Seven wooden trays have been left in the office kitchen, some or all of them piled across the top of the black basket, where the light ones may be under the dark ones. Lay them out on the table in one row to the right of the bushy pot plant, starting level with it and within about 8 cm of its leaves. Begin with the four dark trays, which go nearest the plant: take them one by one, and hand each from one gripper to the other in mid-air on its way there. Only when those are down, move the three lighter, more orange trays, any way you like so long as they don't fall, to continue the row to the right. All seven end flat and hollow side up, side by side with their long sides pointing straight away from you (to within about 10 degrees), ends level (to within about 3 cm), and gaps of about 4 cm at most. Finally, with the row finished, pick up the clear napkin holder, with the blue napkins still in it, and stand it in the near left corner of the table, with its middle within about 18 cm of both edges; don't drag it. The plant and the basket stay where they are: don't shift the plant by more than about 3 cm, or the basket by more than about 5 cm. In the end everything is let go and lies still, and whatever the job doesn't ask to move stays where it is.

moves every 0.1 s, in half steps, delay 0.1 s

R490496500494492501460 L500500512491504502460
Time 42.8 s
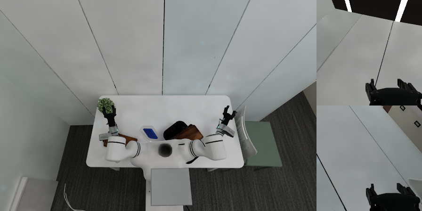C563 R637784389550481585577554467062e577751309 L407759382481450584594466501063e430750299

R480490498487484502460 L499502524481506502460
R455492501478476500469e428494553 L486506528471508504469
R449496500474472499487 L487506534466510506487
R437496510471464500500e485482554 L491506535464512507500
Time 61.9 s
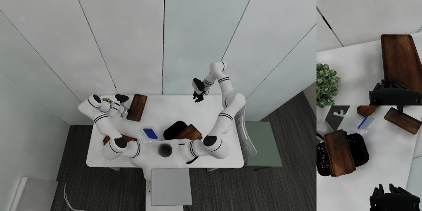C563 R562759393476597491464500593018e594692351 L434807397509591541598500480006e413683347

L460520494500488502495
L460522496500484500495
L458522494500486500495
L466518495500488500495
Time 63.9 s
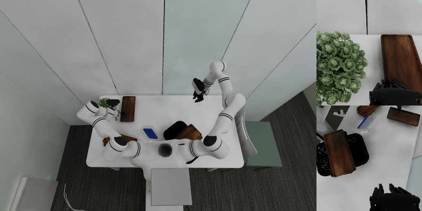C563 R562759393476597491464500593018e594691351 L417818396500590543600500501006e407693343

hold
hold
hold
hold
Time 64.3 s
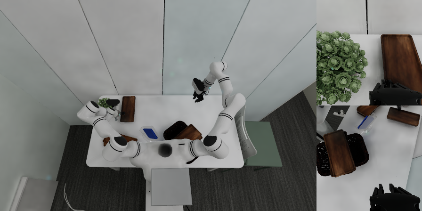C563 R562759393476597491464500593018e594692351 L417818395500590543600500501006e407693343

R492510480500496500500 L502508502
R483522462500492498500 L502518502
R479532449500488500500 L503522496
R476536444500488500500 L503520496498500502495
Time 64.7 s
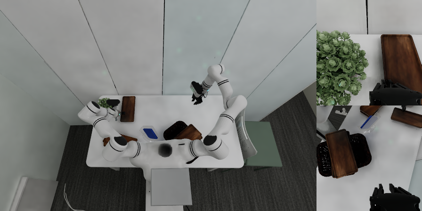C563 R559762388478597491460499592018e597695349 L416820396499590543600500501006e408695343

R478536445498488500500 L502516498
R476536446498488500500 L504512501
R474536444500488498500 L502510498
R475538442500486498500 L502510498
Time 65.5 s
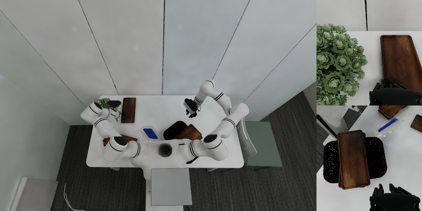C563 R550774368481597488445500584018e603706343 L417824396499590543600501501011e410698344

R483524464500492500500 L499502496
R486522467500492500500
R484526466502492500500
R483526462500492500500e494534491
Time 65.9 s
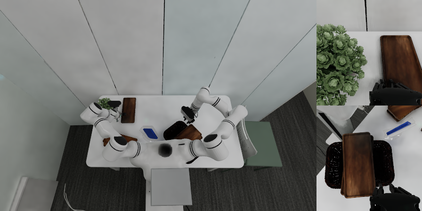C563 R546780359483598487440500580018e603710341 L417824396499590543600501501014e409698344

R487520471e491530492
R490514478500496500500
R495514483 L500494498
R496514487 L500490500
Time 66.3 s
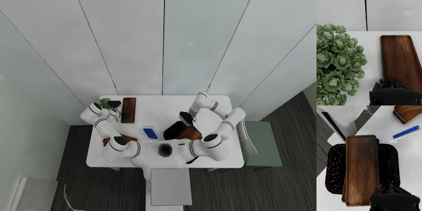C563 R544784354484598487437500578018e602715339 L417824396499590543600501501014e409698343

R496512489500498500500 L500488502
R498510489 L500490502
R498508489 L498490500
R498508491 L498490502
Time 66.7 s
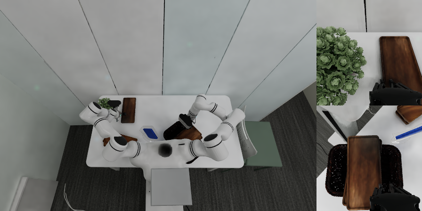C563 R544786351484598487436500577018e602716338 L417822396499590543600501500014e409696344

R496508491 L498490502
R497508493500498500500 L498492500
R498504498 L498496500
hold
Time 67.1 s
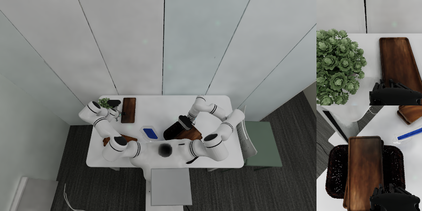C563 R543787350484598487436500577018e602718338 L417820396499590543600501500014e409695344

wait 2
R500512500 L519488498500504500504
R500524500 L538476495500512498500
R500526498 L553466498502518498500
R500522498 L555462499502518500500
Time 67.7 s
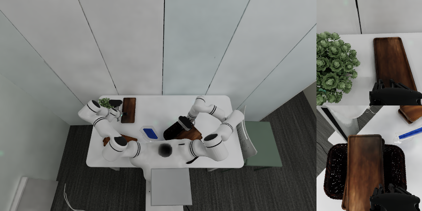C563 R543790350484598487435500576018e602719337 L422817394502590543600500495017e409692344

R500518500 L551466498502516500500
R500514500 L547466499502516500500
R500512500 L554462496502518500500
R500512498 L560460498504520499500
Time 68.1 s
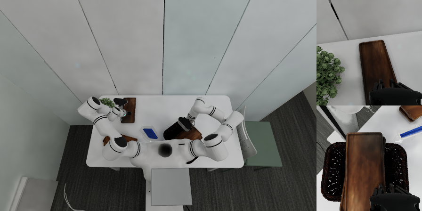C563 R543793350484598487435500576018e602721336 L434810393507590543598500482017e411686346

R500508498498500502493 L558460497502520498500
R500506500498500502493 L558460497502518500500e528462512
R500504502500502500495 L562460496502518500500
R500502502500502500489 L564460496502520498500
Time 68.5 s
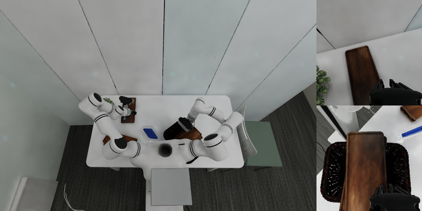C563 R543795349484598486435500576012e602721335 L446802391514590542595500469017e415679347

R500502502500500500489 L560460498504520499500
L558462495502520500500
L560462494502520500500
L564460494502520498500
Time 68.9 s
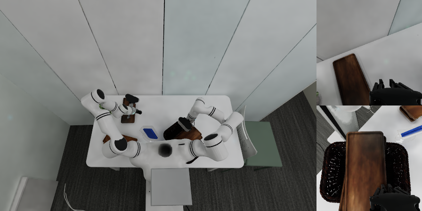C563 R543795349484598486435500576006e602721335 L459794390520589541590501456017e421672349

L563462492500520498500
R500496500 L560460494502520498500
R500492500 L563460492502520498500
R500488500 L561462492500520498500e545462497
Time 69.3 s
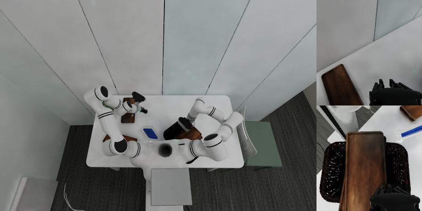C563 R543795350484598486435500576006e601721335 L472786388527588539582500443017e428664349

R496480509 L563462492500520498500
R494472519500502500496 L567462491502524500500
R493470523 L565462490502522500500
R487472534502504498496 L563462490502520498500
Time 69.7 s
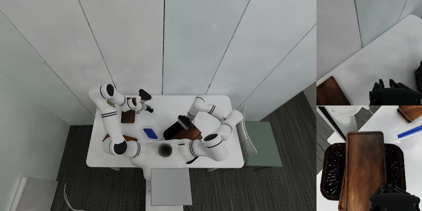C563 R542791352483598486436500577006e600719338 L484778386533588535573500432017e437657348

R482472549502506498496 L563462492502520498500
R477470555502506500496 L563462492500520498500
R477472557500504500496 L559466491500520500500
R474474560500504500496 L555470490500518500500
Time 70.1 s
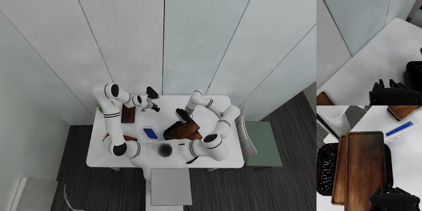C563 R539786362484598488439500579006e595715344 L497771385538587531563500422017e444651345

R472474560502506498496e455484534 L555472490500518498500
R470474559502506498496e451484531 L542484494500514498500
R471478562500504500496 L532496494500510500500
R471476562500504500496 L528502493500510500500
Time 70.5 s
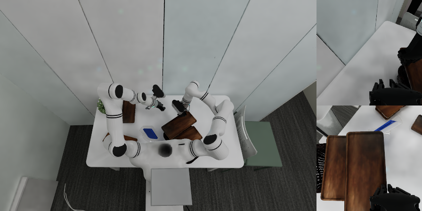C563 R534781375485598489443501582006e586711351 L506766384542587527555500416017e449649343

R473476554502506500496 L519500496500506500500
R475480544 L505500497
R482484537502502500496
R484486529
